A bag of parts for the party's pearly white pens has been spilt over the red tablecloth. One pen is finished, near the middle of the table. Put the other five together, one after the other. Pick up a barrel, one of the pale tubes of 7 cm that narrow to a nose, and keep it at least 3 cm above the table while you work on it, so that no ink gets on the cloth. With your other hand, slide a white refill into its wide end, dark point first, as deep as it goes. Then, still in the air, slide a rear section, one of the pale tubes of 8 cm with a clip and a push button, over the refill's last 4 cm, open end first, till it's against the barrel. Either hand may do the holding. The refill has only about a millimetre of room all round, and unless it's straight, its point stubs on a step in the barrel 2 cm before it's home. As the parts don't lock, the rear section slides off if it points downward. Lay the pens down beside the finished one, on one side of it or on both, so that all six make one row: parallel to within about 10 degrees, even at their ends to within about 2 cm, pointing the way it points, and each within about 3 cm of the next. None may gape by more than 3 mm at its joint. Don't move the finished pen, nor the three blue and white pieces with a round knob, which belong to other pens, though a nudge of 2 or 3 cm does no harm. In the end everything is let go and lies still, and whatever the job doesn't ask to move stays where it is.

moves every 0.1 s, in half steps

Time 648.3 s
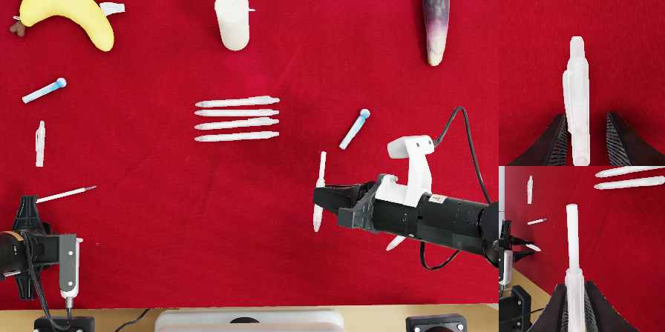C587 R519664247421558517561578514010 L409713223501600498503498400024

L498504504
L498502502
hold
L498500502
hold
L498500502502500500475
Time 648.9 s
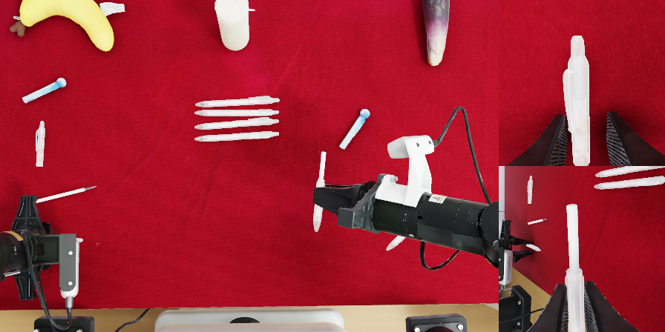C587 R519664247421558517561578514010 L409713223500600498504498400018

L498500502502500500475
L498500500502502500487
L500500500502502500491
L500500498500502500491
L500500498500500500491
L501484508500496500491
L500466522502492500491
L510448551504480496491
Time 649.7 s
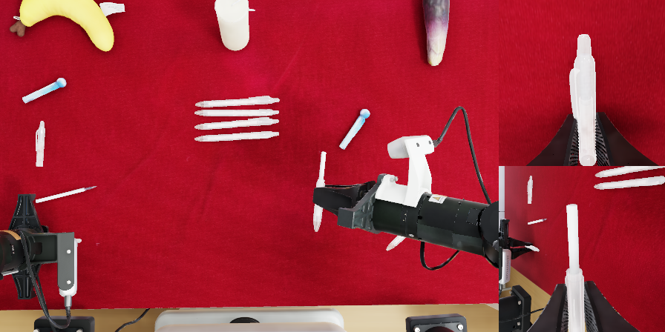C587 R519664247421558517561578514010 L408711224500600499505499400009

L520436578507468493491
L535438587507462489491
L543444584507462487491
L544454570505466486491
L549456568503468484491
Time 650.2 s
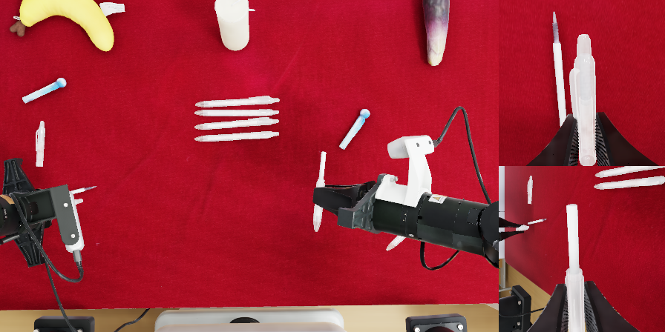C587 R519664247421558517561578514010 L413702239506600504528502404009

L555458567503468482491
L555462563501470482491
L559464563501470482491
L563464561500470480491
L565464559500472480491
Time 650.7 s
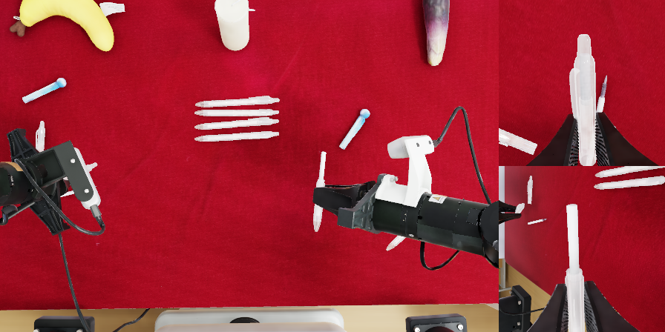C587 R519664247421558517561578514010 L423695252515599507546500411009

L570462558498472478491
L576462558498472478491
L576462556498472478491
L580460553496472476491
L582460549496474476491
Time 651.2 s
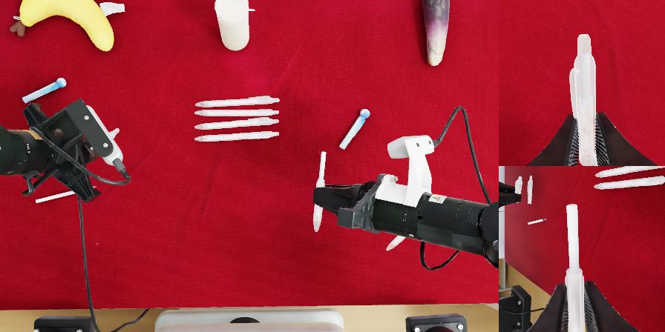C587 R519664247421558517561578514010 L436690262526596509561491421009

L584460547494474475491
L589460545494476473491
L591458544492476473491
L593456540492478473491
L595456536490478473491
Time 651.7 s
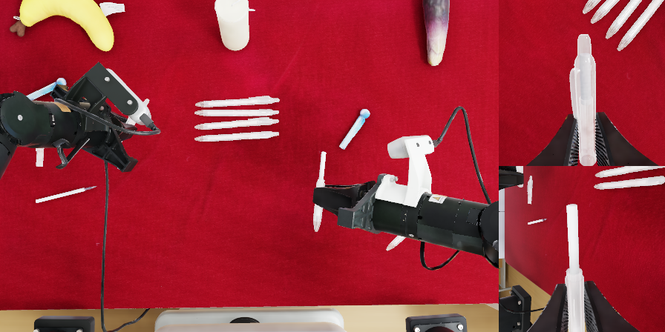C587 R519664247421558517561578514010 L449685270537593510571480432009

L596456532488480473491
L596456528488480473491
L598454524486482473491
L601454520486482473491
L601452518486484473491
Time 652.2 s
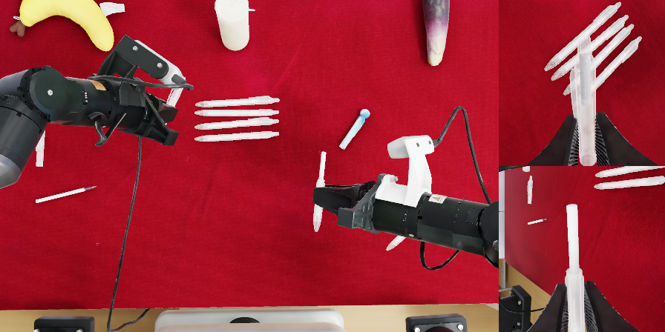C587 R519664247421558517561578514010 L468679277550586508575462446009

L601452514484484473491
L602452510482484472491
L602452506482486472491
L602450500480488472491
L603450496480488472491
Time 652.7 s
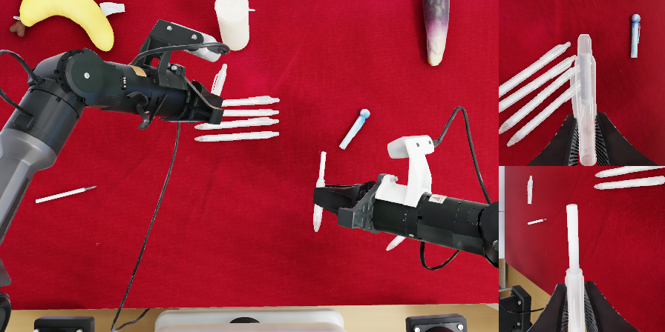C587 R519664247421558517561578514010 L484674279560579505574446459009

L601450494480490472491
L601448488478490472491
L602448484478492472491
L598448482476492474491
L598448476476494474491
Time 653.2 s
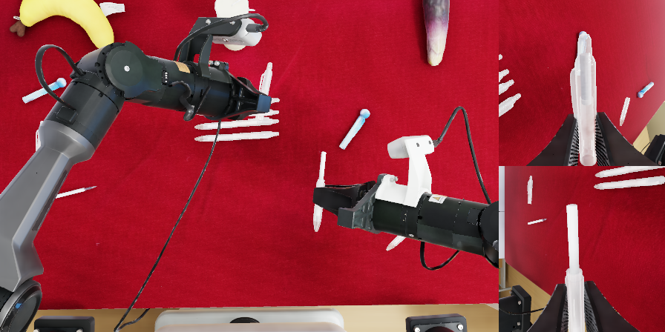C587 R519664247421558517561578514010 L503668278572569499567430477009

L593450471476494476491
L585452469478496478491
L562458475485498483491
L552462476487500485491
L546464476489500485491
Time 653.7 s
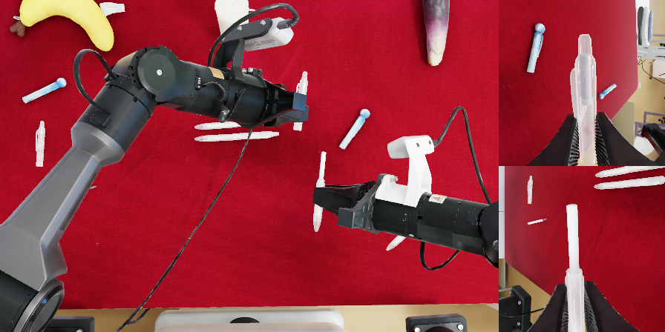C587 R519664247421558517561578514010 L515664274578562494561421489009

L546466476489500485491
L542466475491500487491
L538468479493500489491
L529472486495500492491
L523474486497500492491
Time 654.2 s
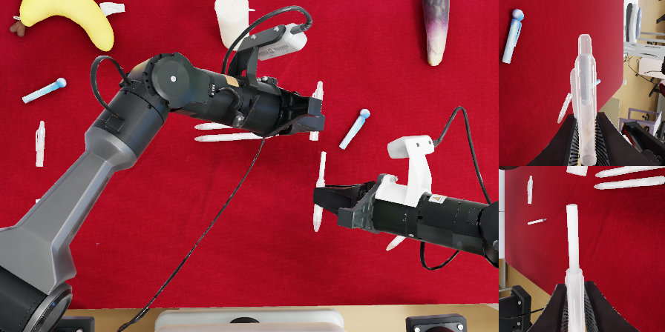C587 R519664247421558517561578514010 L520663270581558491558419495009

L521474486499500492491
L522476482499500492491
L522476478499502492491
L520472482499502492491
L517468487503500492491
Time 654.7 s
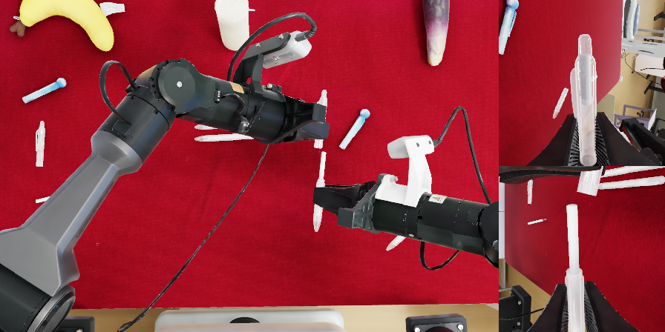C587 R519664247421558517561578514010 L521664268581557489558418498009

L515468491503500492491
L513468493503500492491
L512466495505500492491
L512466495505502492491
L510472495504502494491
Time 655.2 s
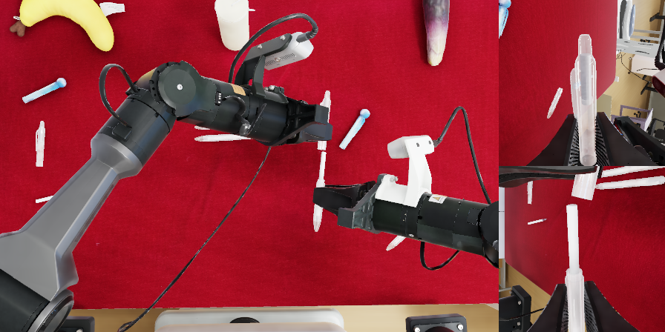C587 R519664247421558517561578514010 L522662267582556489556417498009

L506482498
L504488500
L502492502
L500496502
hold
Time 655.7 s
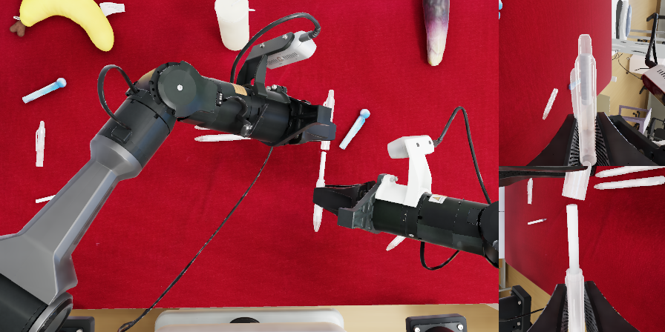C587 R519664247421558517561578514010 L523660267583555490555417496009

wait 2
L500502498
L498504496
L499506492
L499506488
L499508488
L499508488
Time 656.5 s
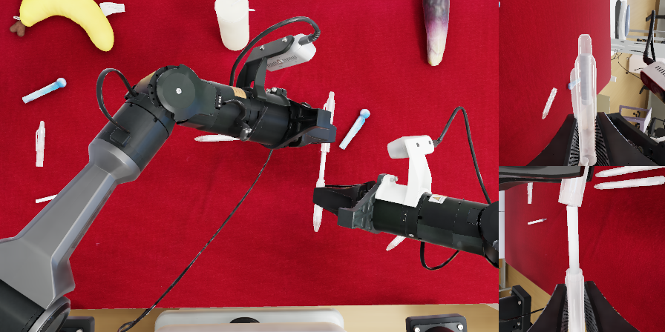C587 R519664247421558517561578514010 L523660266583555490554416496009

L497506488
L497504488
L497504488
L497504486
L497506486
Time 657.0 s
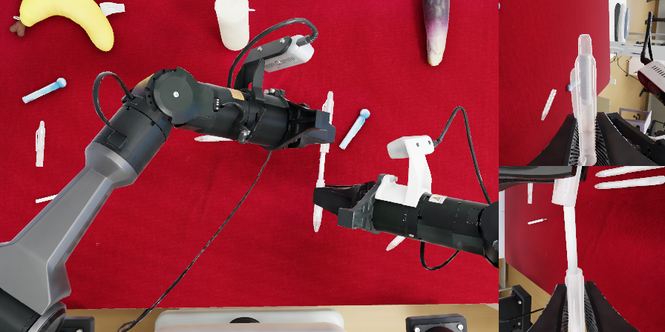C587 R519663247421558517561578514010 L523659266583555491554416495009

L499506486
L499508486
L499510486
L499510486
L499510486
L501508486
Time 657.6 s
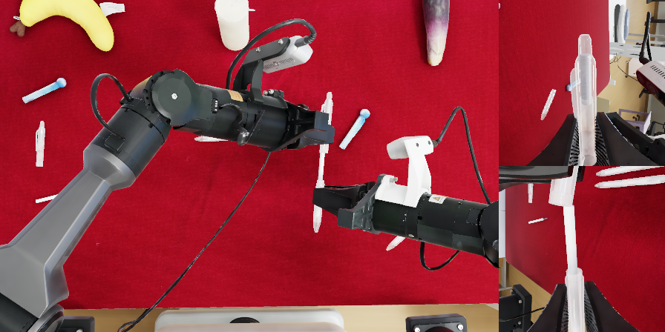C587 R519663247421558517560578514010 L522659266583554492554416496009

L501508488
L501506488
L501506490
L501506490
L501504492
L501504492
L501504492
L500502494
L500502494
L500502494
L500502494
L500502496
L500502496
L500502496
L500502496
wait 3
L502500504
L503500510
L503500516
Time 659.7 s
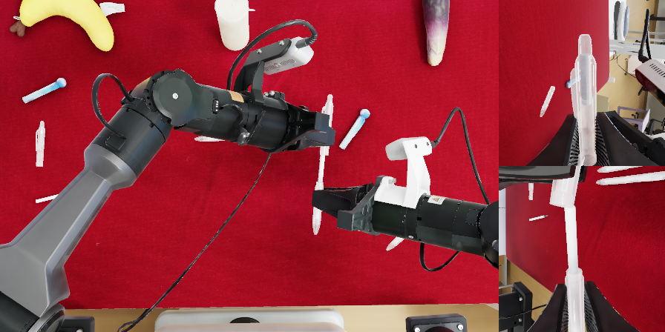C587 R519664246420558516560579514010 L522659265583554490554416496009

L502504522
L502504524
L500506526
L500510526
L498510520502494500490
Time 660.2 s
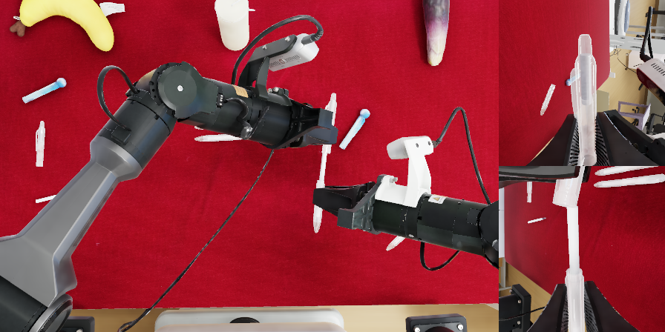C587 R519664247421559517561578514010 L523659266583554488554416496010

R498498498 L497510516502494500491
R498498498 L497508516502494500491
R498498498 L497510516502494500491
R498496498 L497508518502494500490
L497508518502494500490
L497508518504494500491
L497508518504494500491
L497508516502494500490
L497506516
L499502514
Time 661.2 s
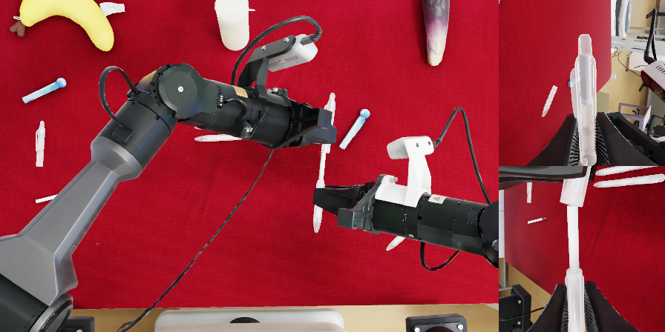C587 R519664247421559517561578514010 L523660266583555488555416496010

L499500512
L499498510
L497494510
L497494508
R500502496 L499494508
R500502496 L499494508
R500504496 L497494508
R498504496 L500494506
R498504498 L500496506
R500504496 L500496506
R500504496 L500496506
R498504496 L500496504
R498504496 L500496504
R500504496 L500496504
R500504496 L500496502
R498502496
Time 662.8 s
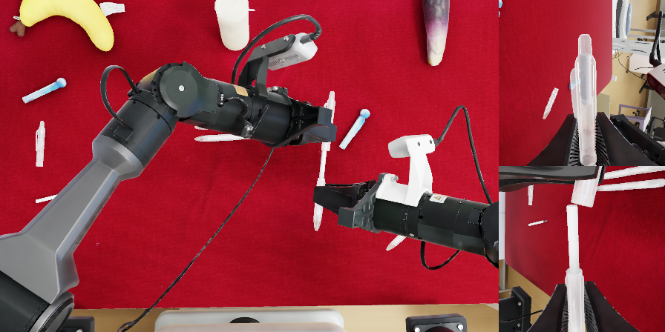C587 R519663247421558518561578515010 L523661267583555489555416497010

R500502496
R500502496
R500502496 L498496500
R500502498 L496494502502498500490
L496496498
L498496496
L497498492
L497498490
L497496488
L497494488
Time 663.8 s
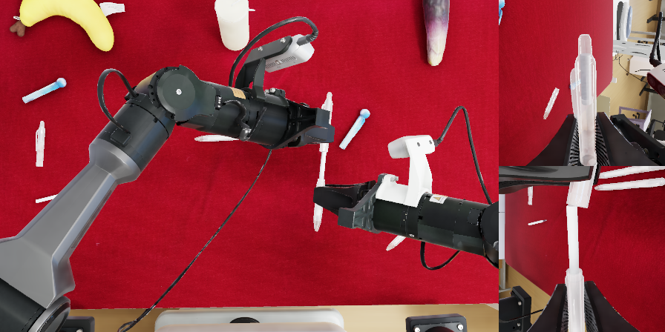C587 R519663247421558518561578514010 L522661266583555490555417497010

L497492488
L499490488
L499492488
L499492490
L501496490
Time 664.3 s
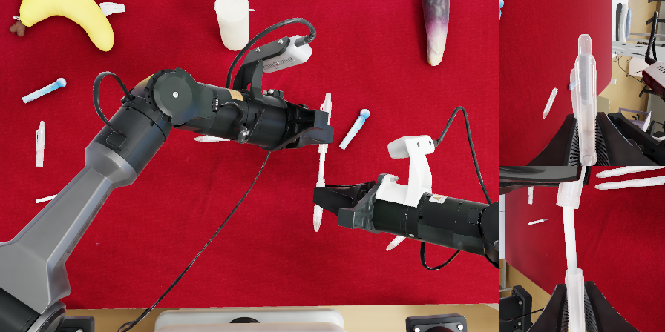C587 R519663247421558517561578514010 L522660266583555491555417497010

L501496490
L501496490
L501496490
L501496492
L501496492
L502496494
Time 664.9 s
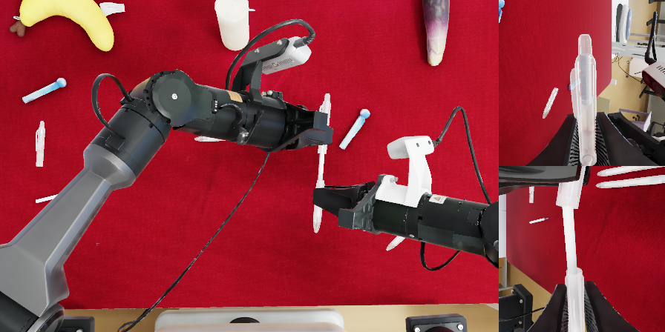C587 R519663247420558517560579514010 L522660266583555492555417497010

L502498494
L502498494
L502498494
L502498494
L502498496
L500498496
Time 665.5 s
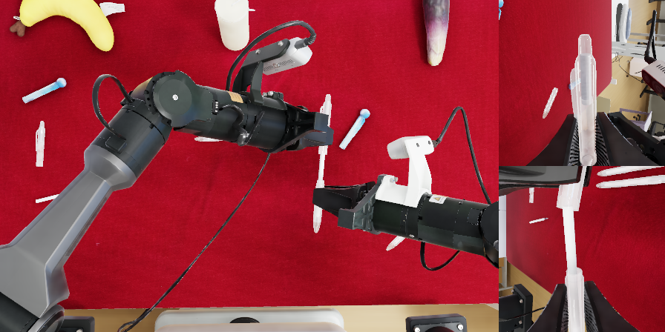C587 R519663247420558517560579514010 L522659265583555492555417497010

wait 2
L500500496
L500500494
L501502490502502500490
L499502490504500498490
L501500492512498497490
L501500492518496497490
